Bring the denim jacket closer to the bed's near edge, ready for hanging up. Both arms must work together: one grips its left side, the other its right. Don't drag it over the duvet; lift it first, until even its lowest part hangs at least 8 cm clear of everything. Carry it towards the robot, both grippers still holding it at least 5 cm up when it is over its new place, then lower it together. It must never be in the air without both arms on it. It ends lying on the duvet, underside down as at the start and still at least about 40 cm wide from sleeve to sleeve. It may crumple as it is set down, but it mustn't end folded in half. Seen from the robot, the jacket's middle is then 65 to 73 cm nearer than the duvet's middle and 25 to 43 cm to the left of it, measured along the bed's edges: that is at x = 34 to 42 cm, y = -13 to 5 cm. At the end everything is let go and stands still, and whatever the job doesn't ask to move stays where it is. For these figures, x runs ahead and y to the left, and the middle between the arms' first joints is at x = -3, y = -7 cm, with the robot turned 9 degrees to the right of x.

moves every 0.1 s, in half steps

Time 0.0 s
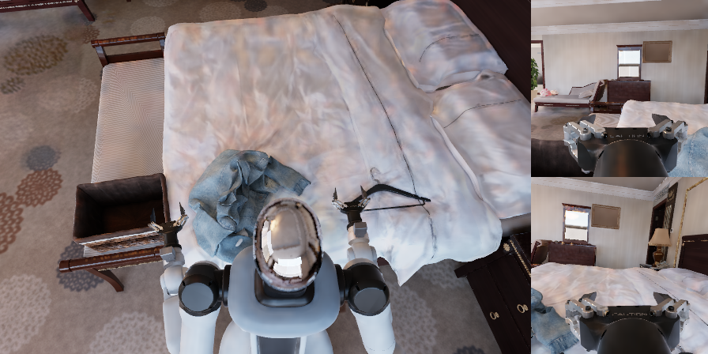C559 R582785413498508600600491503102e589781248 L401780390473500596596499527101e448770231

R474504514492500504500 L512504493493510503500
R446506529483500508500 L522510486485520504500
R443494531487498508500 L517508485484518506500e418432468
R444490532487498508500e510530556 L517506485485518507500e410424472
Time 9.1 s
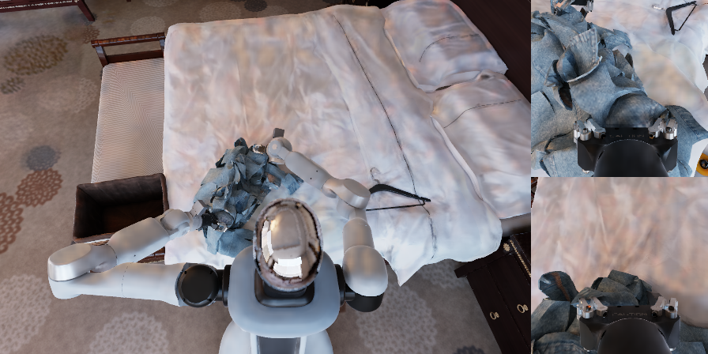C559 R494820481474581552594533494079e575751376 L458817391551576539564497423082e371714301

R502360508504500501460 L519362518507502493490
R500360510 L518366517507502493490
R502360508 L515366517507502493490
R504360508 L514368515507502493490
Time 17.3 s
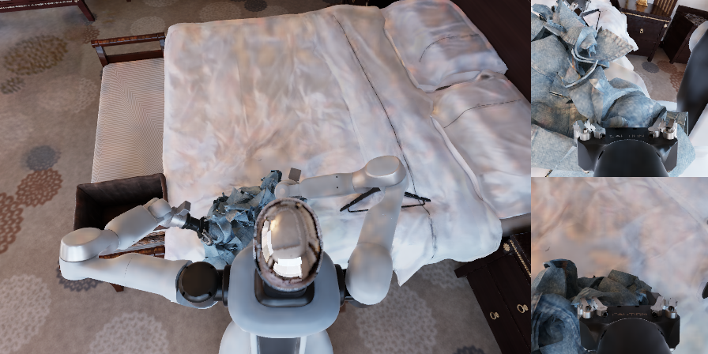C559 R534823428519584550594499467078e597715378 L456823372576564492507479402082e373715315

R498508492
R500506493
R501504496
R501496506
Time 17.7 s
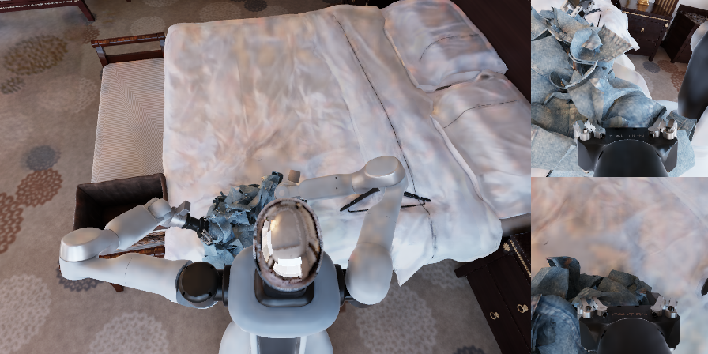C559 R533825426519585549595497468079e596715378 L456824373576564492508480402082e373715315

R500494507
R500494507
R500494507
R501496506
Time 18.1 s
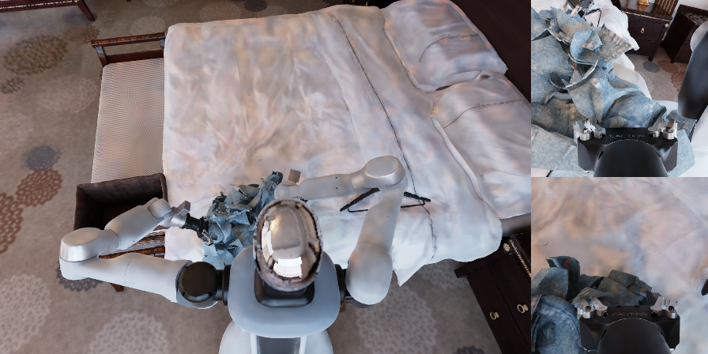C559 R534825427519585549595498468079e596715378 L456824373576564492507480402082e373715315

R501496503
hold
hold
hold
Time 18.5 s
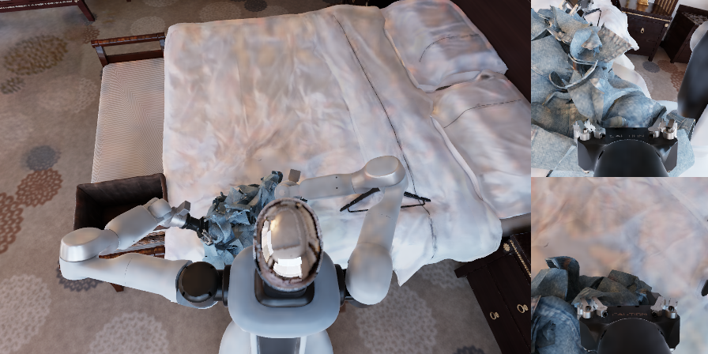C559 R534825427519585549595498468079e597715378 L456824373576564492507480402082e373715315

hold
hold
hold
hold
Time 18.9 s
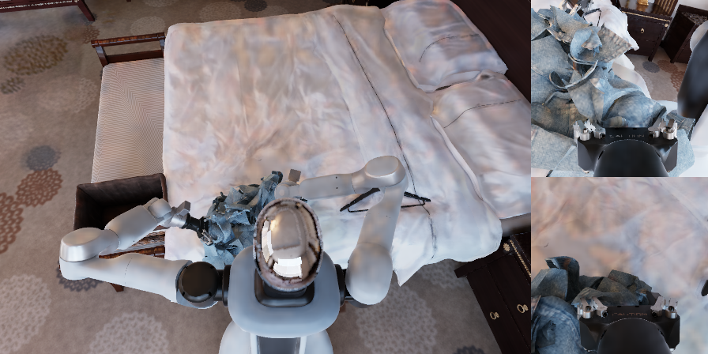C559 R534825427519585549595498468079e597715378 L456824372576564492507480402082e373715315

R500500500500500500524 L500500500500500500520
R500500500500500500524 L500500500500500500520
R500500500500500500521 L502500501500500500518
R498502499500500500507 L502500501500500500507
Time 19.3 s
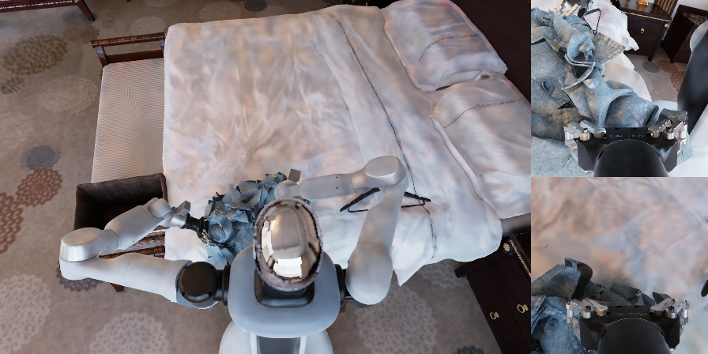C559 R534824427519585549595498467100e597715378 L456824372576564492507480402100e373715315

hold
hold
hold
R490462476 L463470504
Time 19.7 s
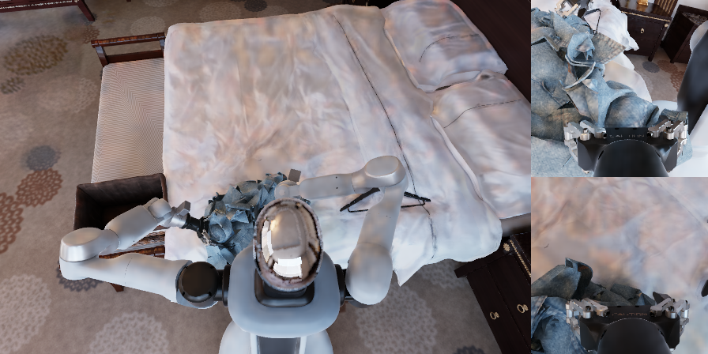C559 R534824427519585549595498467101e597715378 L456824372576564492507479402100e373715315

R482420452 L427438508
R471396444 L404424519
R473396443 L408424522
R473396443 L407424519
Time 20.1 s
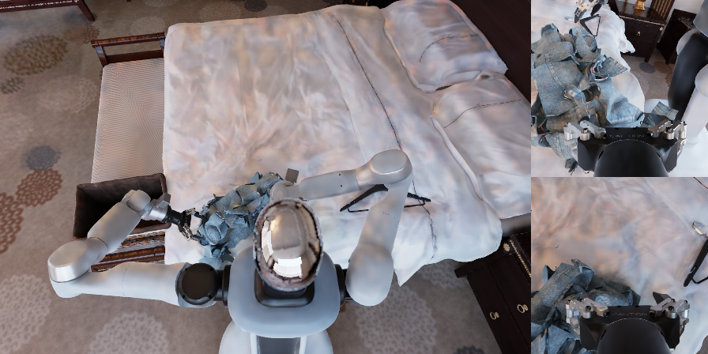C559 R530805415520585549594497467101e597705378 L438808373576564491506478403100e371714303

R472396445 L406424521
R481436468 L441456515
R490476490 L478486511
hold
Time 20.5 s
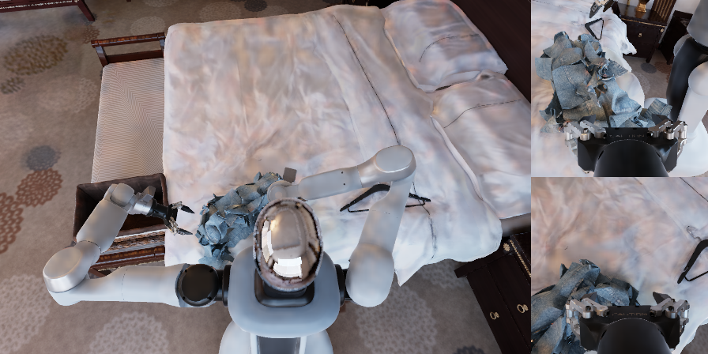C559 R527794410519585550595498468101e597698377 L429800376576564492507480402100e371714299

hold
hold
hold
hold
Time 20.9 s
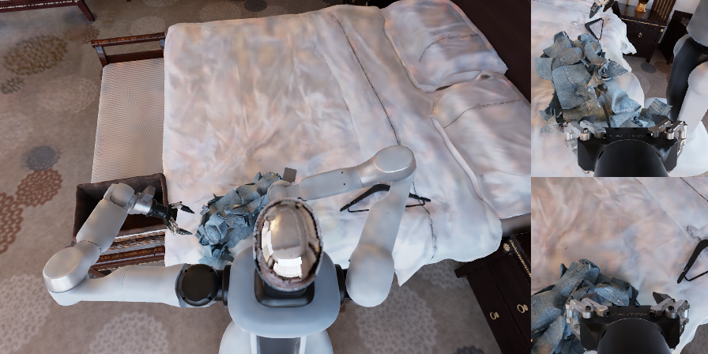C559 R527794409519585549595498468101e597698377 L429800376576564492507480402100e371714299

hold
hold
hold
hold
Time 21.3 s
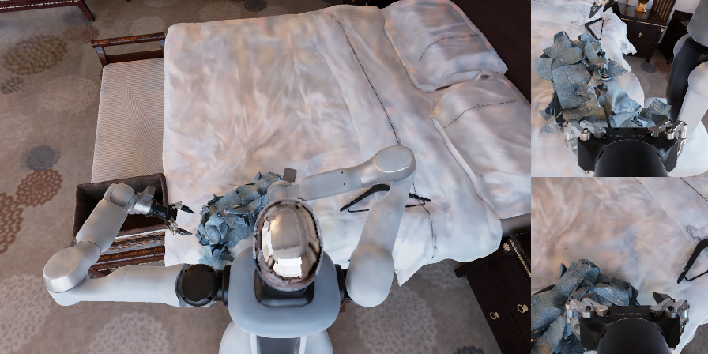C559 R527794409519585549595498468101e597698377 L429800376576564492507480402100e371714299

hold
hold
hold
hold
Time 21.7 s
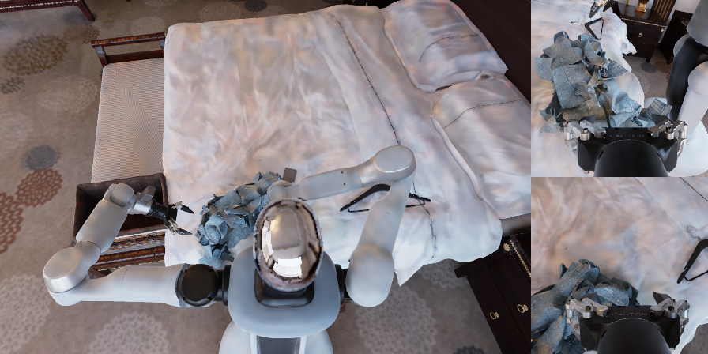C559 R527794409519585549595498468101e597698377 L429800375576564492507480402100e371714299

done
